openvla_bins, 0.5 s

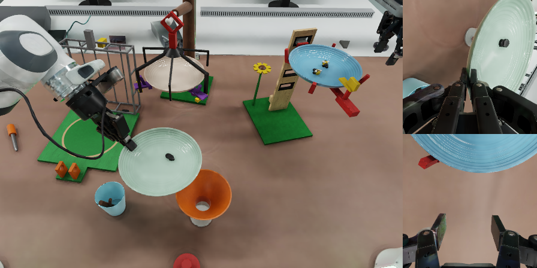R 504 -216 711, -3 64 77, -12 -76 64, 54. L -179 29 654, 60 72 35, 64 -17 -75, 4. Camera 728, 3 -65 -76

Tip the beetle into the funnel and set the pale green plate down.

128 128 128 128 128 128 163 128 128 128 128 127 128 0
